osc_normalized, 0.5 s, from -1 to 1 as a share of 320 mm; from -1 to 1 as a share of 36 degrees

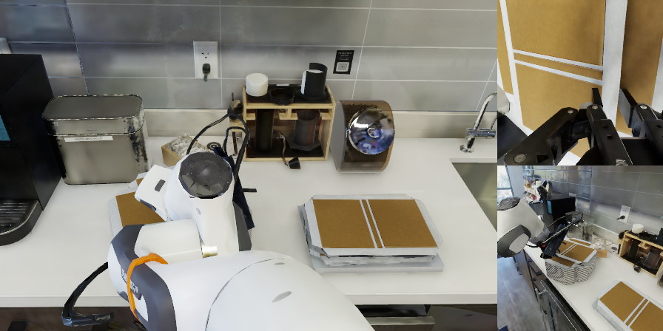R 481 -73 150, 51 23 -83, -76 -33 -56, 24. Camera -106 -212 777, 79 1 -62, 3 -100 2

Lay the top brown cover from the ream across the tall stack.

[0.002, -0.070, 0.156, -0.006, 0.007, -0.052, -0.24]
